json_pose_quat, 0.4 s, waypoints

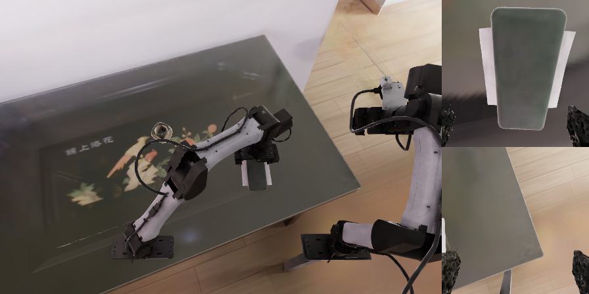R 272 -352 309, 47 1 -88, 1 -100 -1, 94. L 267 -57 83, -1 2 -100, 6 -100 -2, 94. Camera -127 43 932, 47 1 -88, 0 -100 -2
{"right": {"position": [0.272, -0.352, 0.309], "rotation": [0.004, -0.970, -0.002, -0.245], "gripper": 0.094}, "left": {"position": [0.267, -0.057, 0.083], "rotation": [0.012, -0.999, -0.029, 0.006], "gripper": 0.094}}

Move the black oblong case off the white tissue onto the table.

{"left": {"position": [0.270, -0.071, 0.057], "rotation": [0.004, -1.000, -0.024, 0.001]}}
